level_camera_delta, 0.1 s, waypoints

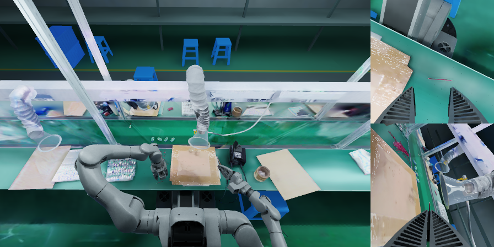R 249 1074 493, -59 20 78, 24 -88 41, 1. L -168 1153 451, 1 100 -3, -90 0 -43, 64. Camera 1214, 0 77 64, 100 0 0

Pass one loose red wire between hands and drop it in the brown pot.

R550500500491510506499 L482534494503507502501
